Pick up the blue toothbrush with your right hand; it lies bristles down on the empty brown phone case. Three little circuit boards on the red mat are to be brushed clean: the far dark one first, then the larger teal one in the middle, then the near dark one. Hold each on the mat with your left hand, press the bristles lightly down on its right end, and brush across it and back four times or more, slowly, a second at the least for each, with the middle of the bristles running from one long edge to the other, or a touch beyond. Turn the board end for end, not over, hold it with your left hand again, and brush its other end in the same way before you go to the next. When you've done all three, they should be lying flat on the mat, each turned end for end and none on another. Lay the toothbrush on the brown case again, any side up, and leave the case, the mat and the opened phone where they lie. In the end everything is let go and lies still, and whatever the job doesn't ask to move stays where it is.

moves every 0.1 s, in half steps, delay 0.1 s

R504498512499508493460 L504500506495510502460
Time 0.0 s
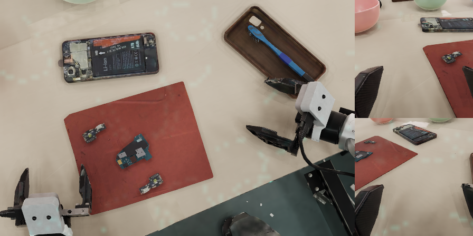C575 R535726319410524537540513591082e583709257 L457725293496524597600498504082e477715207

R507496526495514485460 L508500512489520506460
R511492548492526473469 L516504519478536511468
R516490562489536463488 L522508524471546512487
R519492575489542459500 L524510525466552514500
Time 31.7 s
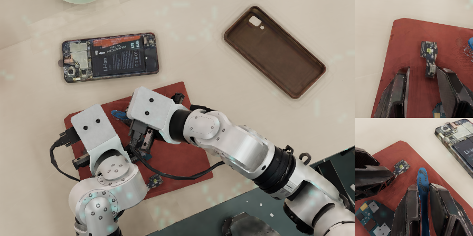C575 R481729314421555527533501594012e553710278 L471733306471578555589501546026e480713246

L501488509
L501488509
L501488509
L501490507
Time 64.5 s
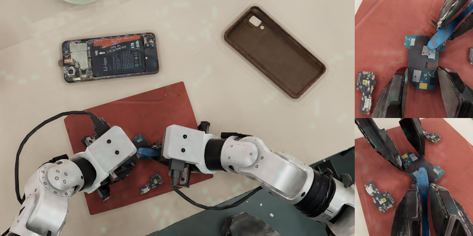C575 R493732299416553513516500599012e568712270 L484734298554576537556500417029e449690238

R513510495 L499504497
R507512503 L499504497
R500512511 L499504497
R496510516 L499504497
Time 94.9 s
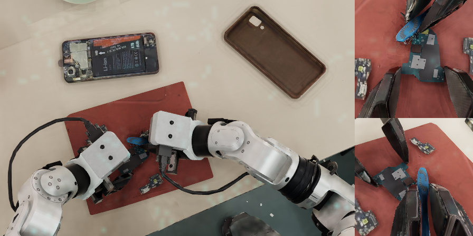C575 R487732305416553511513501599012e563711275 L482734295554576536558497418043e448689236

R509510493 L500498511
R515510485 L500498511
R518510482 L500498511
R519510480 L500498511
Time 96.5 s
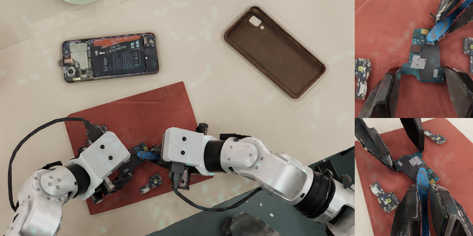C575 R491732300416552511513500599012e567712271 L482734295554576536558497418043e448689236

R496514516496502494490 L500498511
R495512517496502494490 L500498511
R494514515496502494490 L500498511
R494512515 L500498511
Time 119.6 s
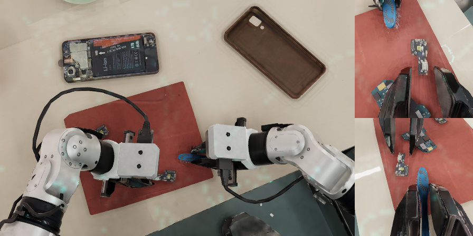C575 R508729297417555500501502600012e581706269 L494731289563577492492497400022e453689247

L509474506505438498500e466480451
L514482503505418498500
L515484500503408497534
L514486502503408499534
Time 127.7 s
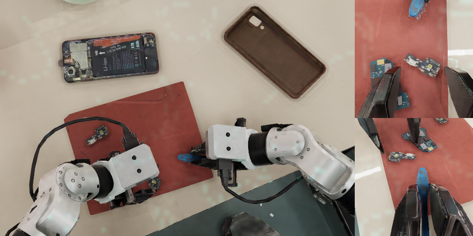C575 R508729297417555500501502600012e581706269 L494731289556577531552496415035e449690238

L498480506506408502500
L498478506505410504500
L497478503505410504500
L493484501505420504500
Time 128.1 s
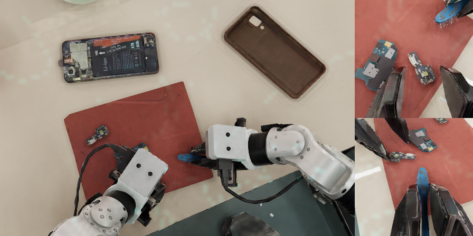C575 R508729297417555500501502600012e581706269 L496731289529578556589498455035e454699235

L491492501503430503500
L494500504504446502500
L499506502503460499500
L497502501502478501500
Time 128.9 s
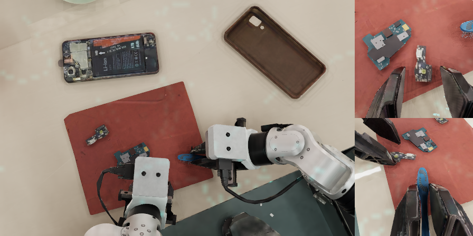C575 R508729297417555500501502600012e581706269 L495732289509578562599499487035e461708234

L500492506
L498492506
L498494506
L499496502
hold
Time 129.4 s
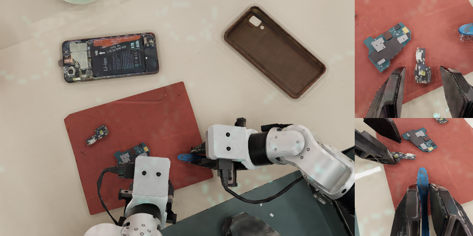C575 R508729297417555500501502600012e581706269 L495732290509577563599499486035e461708234

hold
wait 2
L497508497500502500500
L497516492500506500500
L497520492
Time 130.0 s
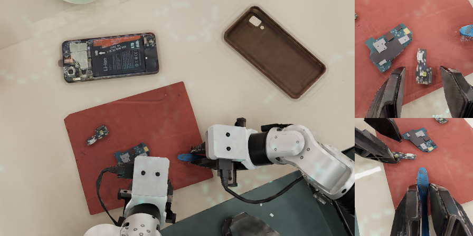C575 R508729297417555500501502600012e581706269 L495733289510577563599499485035e461708233

L500520496
L501512498
L501508498
L503506497
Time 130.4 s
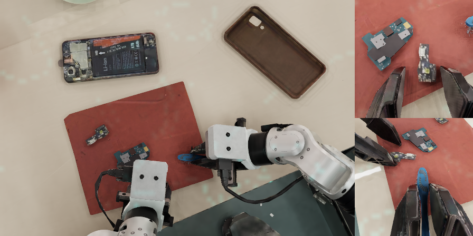C575 R508729297417555500501502600012e581706269 L494734289510576564599500485035e461708232

L503506497
L503506497
L504506495
L503506497
L502506496
L502506496498502499489
L503506497498500499489
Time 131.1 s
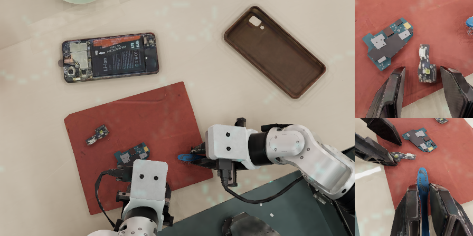C575 R508729297417555500501502600012e581706269 L494734289510576565599500485028e461708232

L502506494496500498486
L504506495496502498491
L505506493496502498487
L505506493496502498489
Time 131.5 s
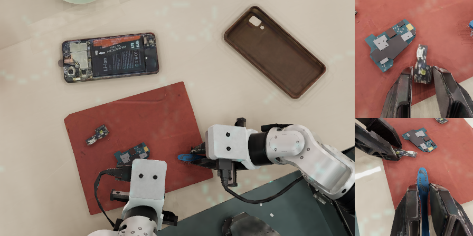C575 R508729297417555500501502600012e581706269 L494734290509576565599501486019e461708232

L505504493496502498490
L505504493496504498490
L505506493496504498490
L505492493
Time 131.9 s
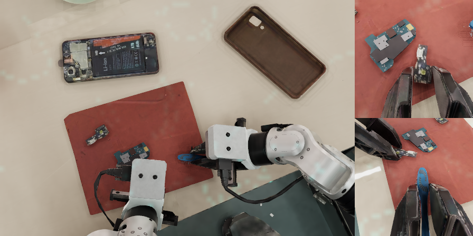C575 R508729297417555500501502600012e581706269 L494734290509576565599501486019e461708232

L504480495
L504476500498510499490
L498472510502514501490
L497480512502528501490
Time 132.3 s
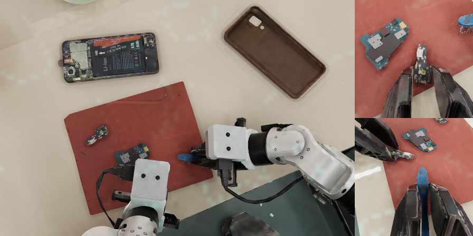C575 R508729297417555500501502600012e581706269 L495732289515578561597499477019e459706234

L503488510503538499490
L499492513504548500490
L497492518506552502490
L495492522507554505490
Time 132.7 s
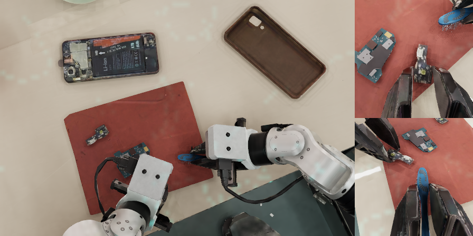C575 R508729297417555500501502600012e581706269 L497731289535578552585497448019e455700235

L501494520506554502490
L501498518506550500490
L503498519506548500490
L503500519508540501490
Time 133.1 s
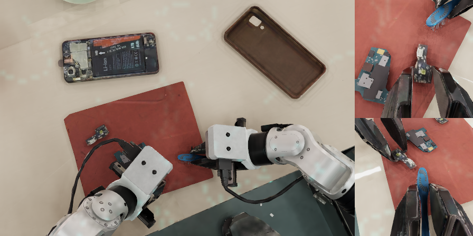C575 R508729297417555500501502600012e581706269 L498732290550577538565496424019e451693238

R496500498500502500490 L501500518507534503490
R493500497 L498502516507524503490
R489500495502504501490 L495500517508516501490
R489500495 L494500515508508501490
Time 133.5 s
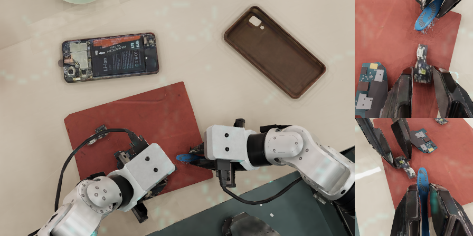C575 R507729297416555501502502600012e580707269 L498734290556577531553496415019e450691239

R491500494 L494502515508502501490
R497502497 L495502513507498503490
L495500513506498502490
L493500512505496504490
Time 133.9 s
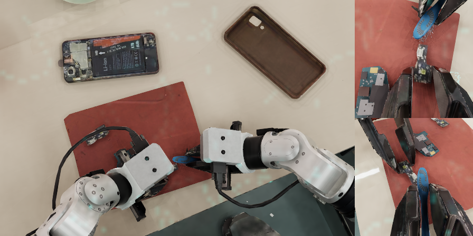C575 R506729296416555501503502600012e580707268 L499734291557576531551496414019e450691239

L494500510505496504490
L494500510505496504490
L493500512505496504490
L493500512503496503490
L494500510503496503490
R499502493 L494500510505498504490
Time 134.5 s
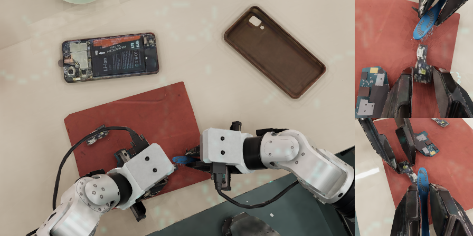C575 R506729296416555501503502600012e580707268 L499734291557576531551496414019e450691239

R497506486 L495500511506498502490
R495510481498498499490 L494500510506496502490
R496512479 L494500510504496502490
R496512477 L494500510503496503490
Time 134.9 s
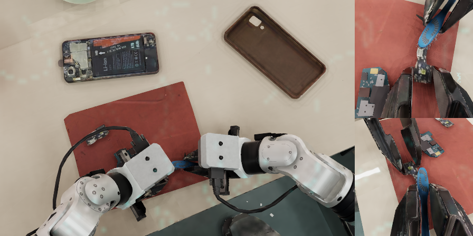C575 R505730293416555501502502600012e580708267 L499734291557576531551497414019e450691239

R499508482 L494500510503496503490
R500512489 L494500510
R502518496 L494500510503496503490
R502522496 L494500510503496503490
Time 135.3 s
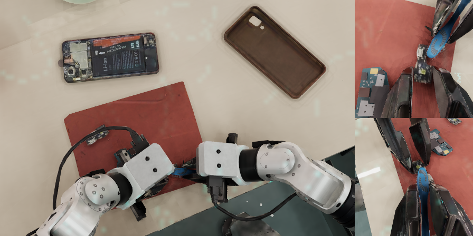C575 R505731292416555501502502600012e580708266 L499734291557576531551497414019e450691239

R504520500 L494500510
R506516500 L494500510503496503490
R505514509 L494500510504496502490
R501514513 L494500510504496502490
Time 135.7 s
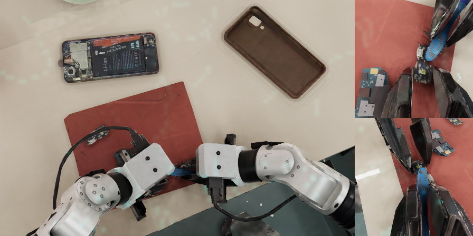C575 R504732292415553500500500600012e580709266 L499734291557576531551497414019e450691239

R499514519498502495490 L494498510506496502490
R497514518496502494490 L494500510505496504490
R497514518496502494490 L494500510505496504490
R500514515496502494490 L492500510503496503490
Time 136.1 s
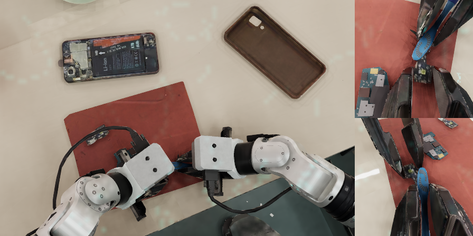C575 R502732295415553500500500600012e578709268 L499734291557576531551497414019e450691239

R501512509496502494490 L492500510503496503490
R502512505496502494490 L494500510
R504512502497502497490 L494500510503496503490
R505510498 L494500510503496503490
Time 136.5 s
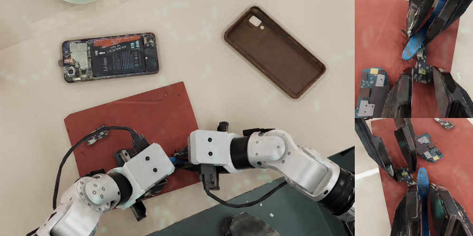C575 R502732296416554500500500600012e577709269 L499734291557576531551497414019e450691239

R509510489 L494500510504496502490
R514510482 L494500510504496502490
R516510476495500496490 L494500510504496502490
R518510477496500494490 L494500510503496503490
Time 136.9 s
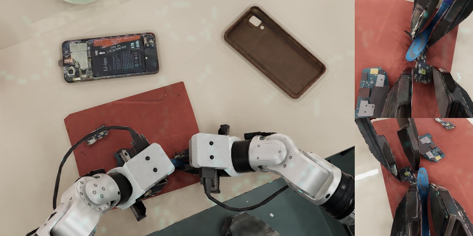C575 R502732294415553501501500600012e578709268 L499734291557576531551497414019e450691240

R517512479496502494490 L494500510503496503490
R515512485498502495490 L494500509503496503490
R515512489 L494500510506496502490
R516512493 L494500510506496502490
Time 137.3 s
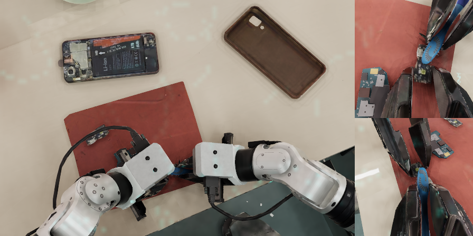C575 R504732292415553501501500600012e579709266 L499734291557576531551497414019e450691240

R514514497495502496490 L494500510505496504490
R512514503495502496490 L492500510503496503490
R507514509495502496490 L492500510503496503490
R504512517496502494490 L492500510503496503490
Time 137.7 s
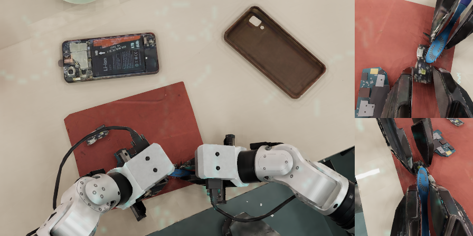C575 R504732292415553500500500600012e579709266 L499734291557576531551497414019e450691239

R500512522496502494490 L494500510503496503490
R498512521496504494490 L494500510503496503490
R497512518495502496490 L492500510503496503490
R499514513495502496490 L494500510504496502490
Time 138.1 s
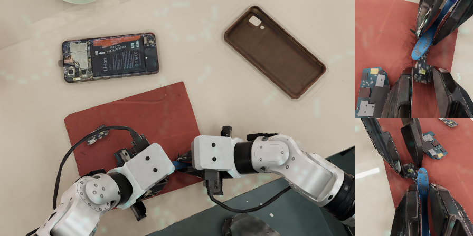C575 R502732296416554500500500600012e578709269 L499734291557576531551497414019e450691240

R501512509 L494500510504496502490
R500510504495502496490 L494500510
R503510499495502496490 L494500510503496503490
R504510495 L494500510503496503490
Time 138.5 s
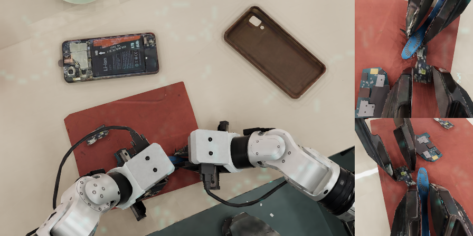C575 R502732297416554500500500600012e577709269 L499734291557576531551497414019e450691240

R509510489 L494500509503496503490
R512510481 L494500509505496504490
R516510476 L494500510503496503490
R519510475 L492500510504496502490
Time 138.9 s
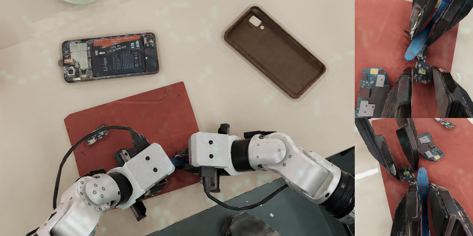C575 R503732294415553501501500600012e578709268 L499734291557576531551497414019e450691240

R518510477 L492500510
R516510483 L494498510
R515512489 L494500510503496503490
R516514493 L494500510503496503490
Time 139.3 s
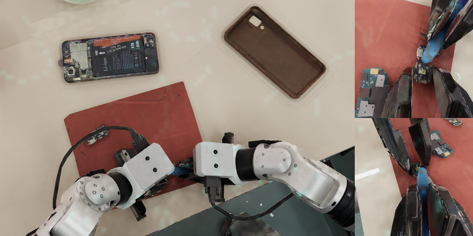C575 R504732292415553500500500600012e579709266 L499734291557576531551497414019e450691239

R514514497 L494500510503496503490
R513514501 L494500510503496503490
R507514509498502495490 L494500510503496503490
R502512516498502495490 L494500510503496503490
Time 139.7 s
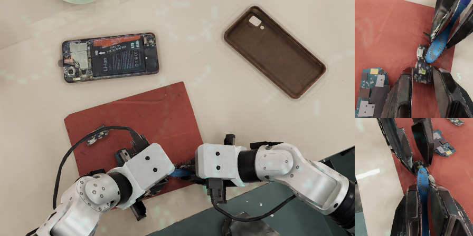C575 R504732292415553500499500600012e579709266 L499734291557576531551497414019e450691240

R500512522496504494490 L494500510503496503490
R498512521496504494490 L494500510506496502490
R497512518495502496490 L494500509506496502490
R499512513495502496490 L494500510506496502490
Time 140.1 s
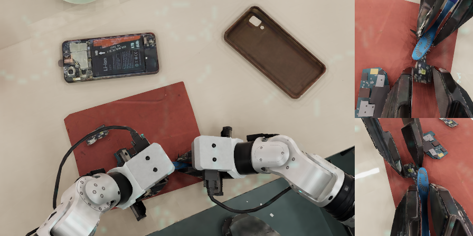C575 R503732296416554500500500600012e578709268 L499734291557576531551497414019e450691240

R499512508495502496490 L492500510503496503490
R500510504495502496490 L492500510503496503490
R502510501 L492500510503496503490
R504510495 L492500510503496503490
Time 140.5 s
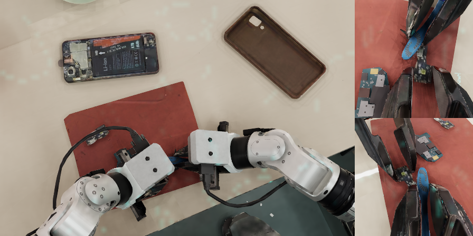C575 R502732297416554500500500600012e577709269 L499734291557576531551497414019e450691239

R509510489 L492500510503496503490
R512510481 L492500510503496503490
R516510476 L494500510503496503490
R518510477 L492500510503496503490
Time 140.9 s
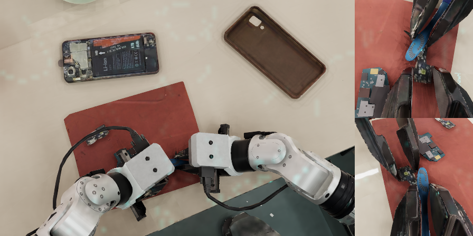C575 R502732295415553501501500600012e577709268 L499734291557576531551497414019e450691239

R518510477 L492500510503496503490
R516510483 L494500510
R515512489 L492500510503496503490
R516512493 L492500510503496503490
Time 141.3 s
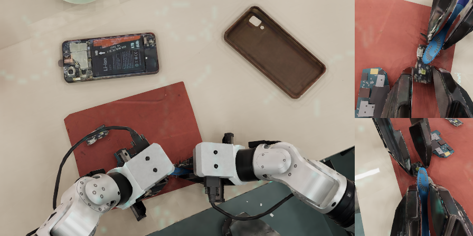C575 R504732292415553500501500600012e579709266 L499734291557576531551497414019e450691239

R514514497 L494498510503496503490
R512514503 L494500510503496503490
R507514509 L492500510503496503490
R502512516498502495490 L494500510503496503490
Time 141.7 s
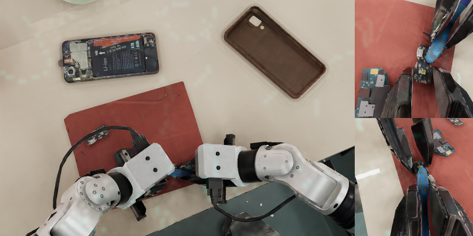C575 R504732292415553499499500600012e579709266 L499734291557576531551497414019e450691240

R499512519498504495490 L494500510
R498512521496504494490 L492500510503496503490
R496512520495502496490 L494500509504496502490
R498512514495502496490 L494500509504496502490
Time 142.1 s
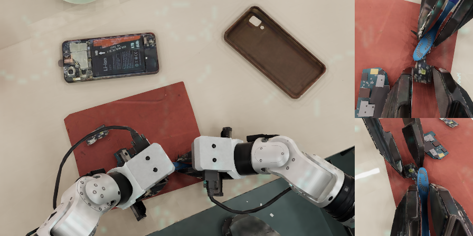C575 R503732295416554500500500600012e578709268 L499734291557576531551497414019e450691240

R501512509 L494500510504496502490
R500510504495502496490 L492500510503496503490
R503510499 L494500510503496503490
R504510495 L494500509503496503490
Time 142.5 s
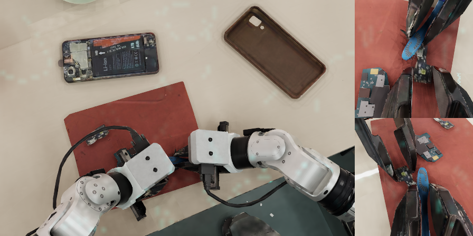C575 R502732297416554500500500600012e577709269 L499734291557576531551497414019e450691240

R509510489 L492500510503496503490
R514510482 L494500510504496502490
R516510476 L492500510503496503490
R519510475 L494500510503496503490
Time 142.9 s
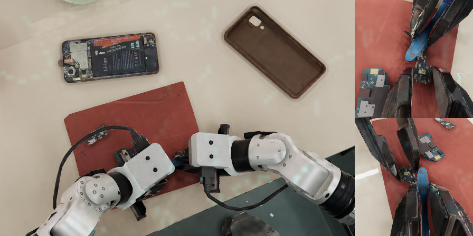C575 R503732294415553501501500600012e578709267 L499734291557576531551497414019e450691240

R518510477 L494500509503496503490
R516510483 L492500510504496502490
R513512488 L492500510504496502490
R516512493 L492500510503496503490
